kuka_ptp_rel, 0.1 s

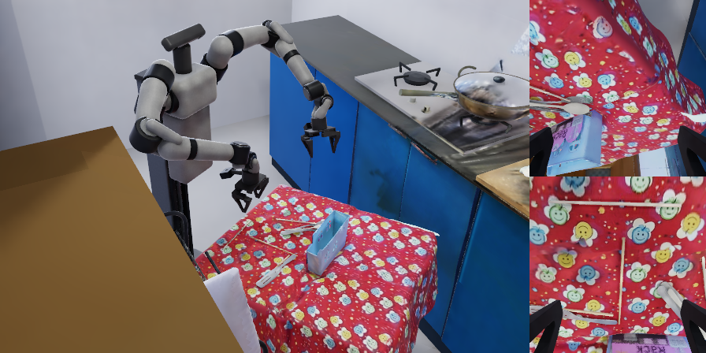R joints -64 52 -78 -116 -40 -34 -66, 316 -78 164, -1 0 -100, -10 100 0, 89. L joints -59 81 -74 -110 -118 -37 13, 373 305 184, 30 -21 -93, 57 82 0, 89. Camera 1190 -1269 1278, -47 68 -56, 82 57 0

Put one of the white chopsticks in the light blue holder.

R: GRIP(85.9)
L: GRIP(89.1)
